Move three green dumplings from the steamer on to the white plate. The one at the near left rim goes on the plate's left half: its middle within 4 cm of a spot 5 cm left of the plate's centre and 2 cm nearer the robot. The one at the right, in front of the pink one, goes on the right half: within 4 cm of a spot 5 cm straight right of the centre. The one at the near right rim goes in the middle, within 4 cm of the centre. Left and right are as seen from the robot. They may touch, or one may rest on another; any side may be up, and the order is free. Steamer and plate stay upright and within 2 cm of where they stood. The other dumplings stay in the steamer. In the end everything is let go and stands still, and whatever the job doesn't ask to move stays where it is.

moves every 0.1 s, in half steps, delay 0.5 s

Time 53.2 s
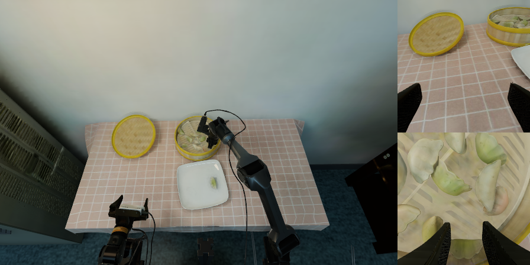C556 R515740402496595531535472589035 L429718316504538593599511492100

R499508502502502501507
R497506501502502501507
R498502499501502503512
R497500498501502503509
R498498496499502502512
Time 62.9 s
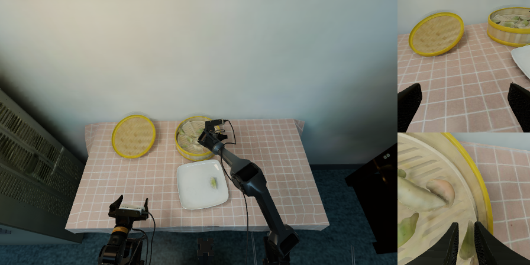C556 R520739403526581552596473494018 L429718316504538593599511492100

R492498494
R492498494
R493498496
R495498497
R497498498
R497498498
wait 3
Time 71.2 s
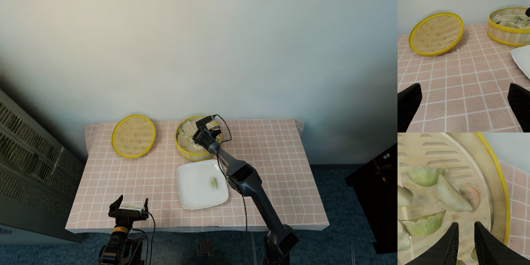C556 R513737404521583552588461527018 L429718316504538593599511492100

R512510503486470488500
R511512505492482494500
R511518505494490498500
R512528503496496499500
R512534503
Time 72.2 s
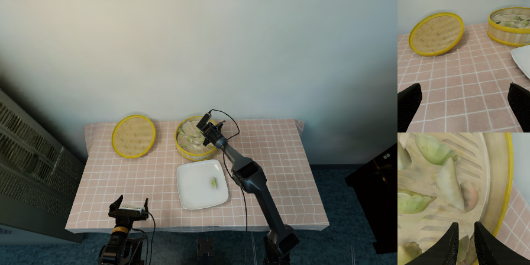C556 R518739407516587547563455563018 L429718316504538593599511492100

R507522497
R508522496
R507520493
R507518490
R505512489
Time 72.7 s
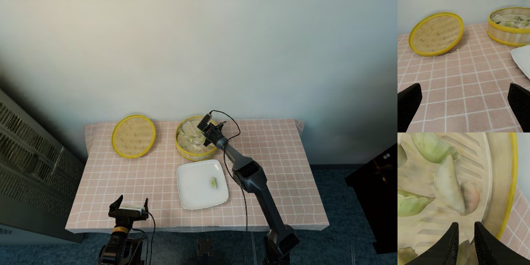C556 R519740407515587548563455563018 L429718316504538593599511492100

R504504491
R503502492
R502502494
R501502496
R501502496
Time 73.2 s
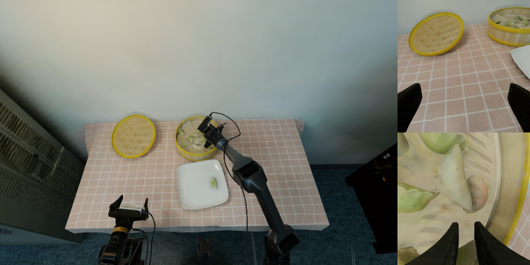C556 R519743406515587546563455564018 L429718316504538593599511492100

R501502496
R501502496
R501502496
hold
hold
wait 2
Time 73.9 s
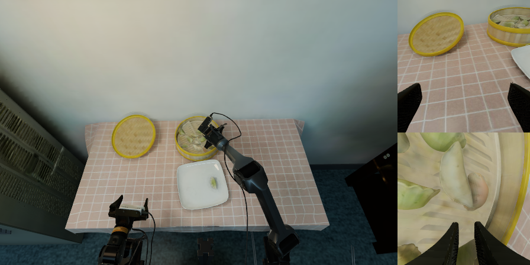C556 R520743405515587546563456563018 L429718316504538593599511492100

R498502496
R496502492
R494502491
R494502491
R491504492
R488502492
R487502491
R485504490
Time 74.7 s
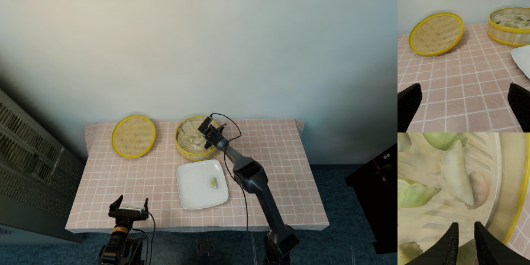C556 R520743405515587546564456563018 L429718316504538593599511492100

R486502488
R487502487
R489502488
R489502488
R491500492
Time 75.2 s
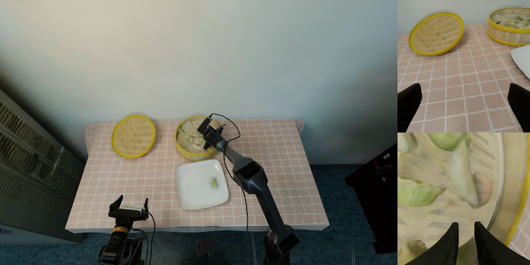C556 R518743404515587546564455563018 L429718316504538593599511492100

R493500493
R494502494
R496502495
R497502498
R497500498
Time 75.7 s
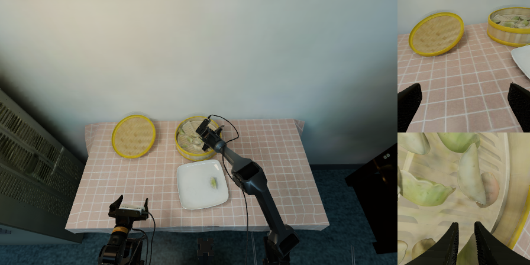C556 R517743402516587546564455563018 L429718316504538593599511492100

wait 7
R503500499
R507498497
R511498495
R513500494
R509500497
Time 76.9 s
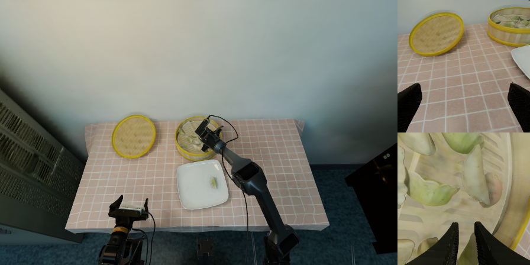C556 R516743401515587546564455563018 L429718316504538593599511492100

R508500498
R504500498499504502500
R501500498498506503500
R498500496496510507500
R494500498496514509500
R492502497495516511500
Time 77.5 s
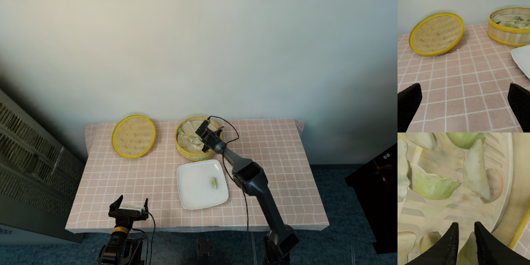C556 R517743400515588546564456563018 L429718316504538593599511492100

R494504498495516511500
R494506498495514511500
R494506498496512509500
R498506499497508508500
R502508501498506503500
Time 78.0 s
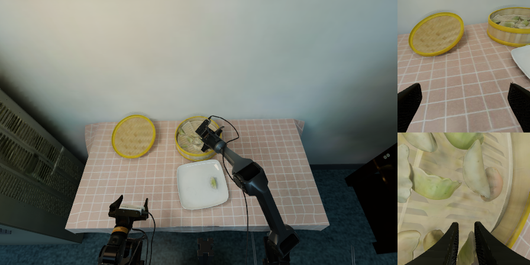C556 R516742399514589543569460560018 L429718316504538593599511492100

R503506502
R503506502
R503506502
R503506502
R502506501
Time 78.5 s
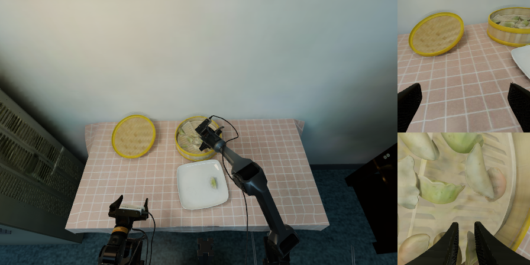C556 R514742398512591541574464557018 L429718316504538593599511492100

R503504499
R503504499
hold
hold
hold
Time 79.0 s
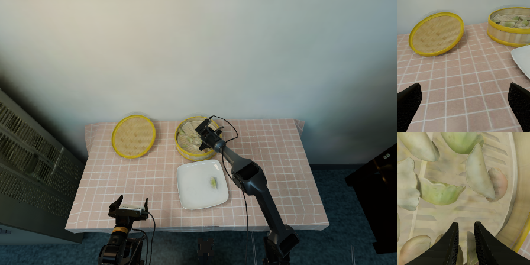C556 R514742399512591540575465557018 L429718316504538593599511492100

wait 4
R508502498499500502500
R513502499496498502500
R517502497495496504500
R518498495492496504500
R517498492492496504506
R515498491492496504506
R513498492495496504505
R508496491
R507496493
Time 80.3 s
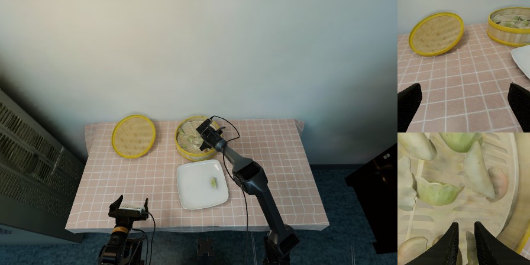C556 R515743399509592539575468557018 L429718316504538593599511492100

R508496496
R508496496
R508496496
R508496496
R507496497
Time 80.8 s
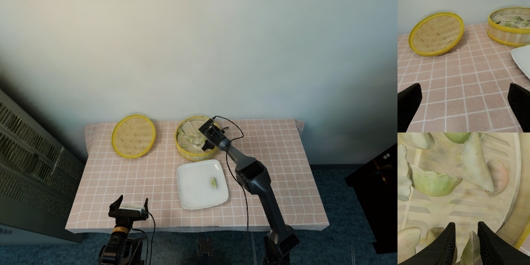C556 R516743398506593537575472560025 L429718316504538593599511492100

R507496500
R506496499
R506498499
R506498499
R504498501
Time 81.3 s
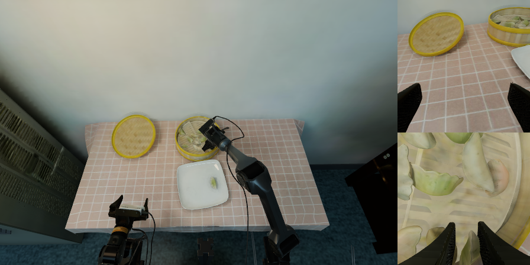C556 R516743397505593537575472560025 L429718316504538593599511492100

hold
hold
hold
hold
hold
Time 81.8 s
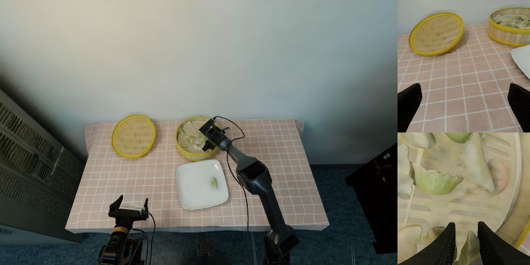C556 R517743397506593536575472560025 L429718316504538593599511492100

hold
R497500501
R491500499
R488500497500500500495
R483500496500498500495
R482502498500498500492
R482502498502498501492
R481502500502498501492
R480504501502498501493
R480502501503498502495
R480502501503498502495
R483502501503496502506
R487504501
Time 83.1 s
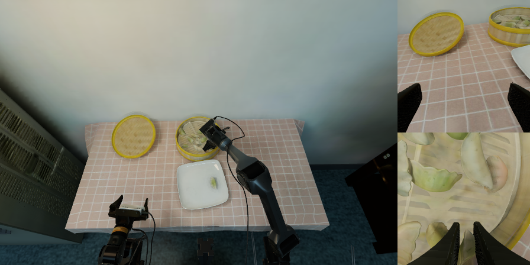C556 R518743396507593535575472560015 L429718316504538593599511492100

R487502501
R488502499
R490502501
R490502501
R490502501
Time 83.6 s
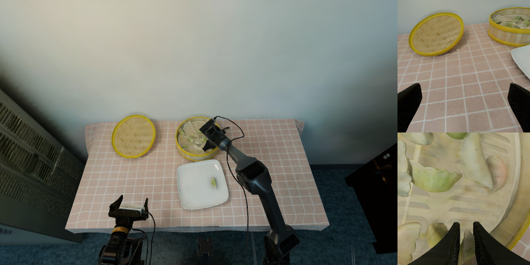C556 R518743396508593535575472559015 L429718316504538593599511492100

R493502500
R496502499
R496502499
hold
hold
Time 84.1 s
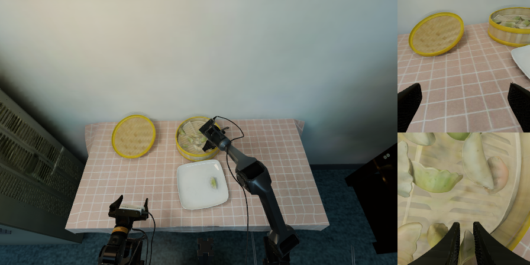C556 R517743396508593535575471560015 L429718316504538593599511492100

hold
R496494502
R492486504
R491472506502502501500
R492460504503502502500
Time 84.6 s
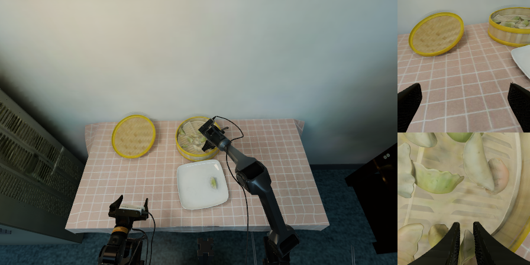C556 R516743397507593536575471560015 L429718316504538593599511492100

R499428502505504503500
R508402503508504506500
R505386484508506506500
R500382467508506506500
R494418443505510503500
R492456425500512500500
